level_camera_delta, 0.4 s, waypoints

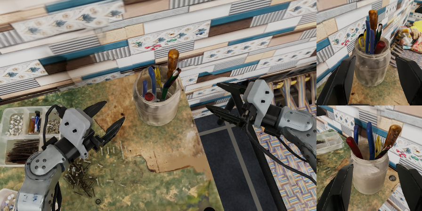R 125 595 256, -86 22 47, 48 1 88, 51. L -97 592 217, 66 22 72, 74 -1 -67, 49. Camera 828, 0 93 37, 100 0 0

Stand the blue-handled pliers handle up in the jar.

done
